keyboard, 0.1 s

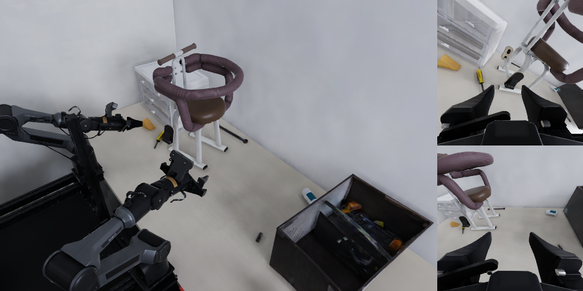R -76 693 756, 47 36 81, 81 19 -56, 75. L -355 768 1145, 79 35 50, 61 -49 -62, 53. Camera 953, 0 61 79, 100 0 0

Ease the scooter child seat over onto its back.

R> r7 w7 q1 x1 L> d4 f2 w3 k1 x1
